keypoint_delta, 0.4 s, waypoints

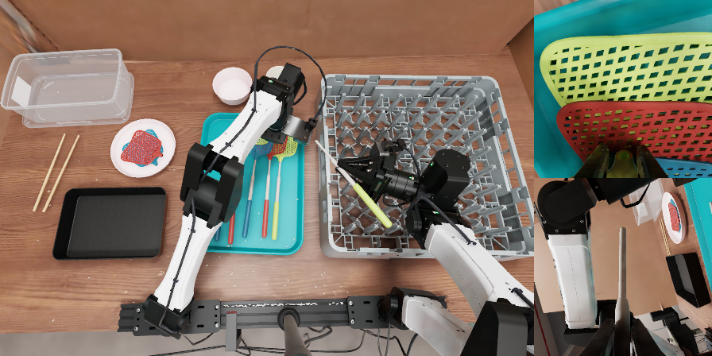R 154 569 227, -93 8 36, -3 96 -29, 9. L 26 764 410, 4 98 17, -30 17 -94, 19. Camera 793, 0 94 33, 100 1 0

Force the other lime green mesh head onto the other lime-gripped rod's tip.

R500500500499508497500492502 L499501501505496516494503481
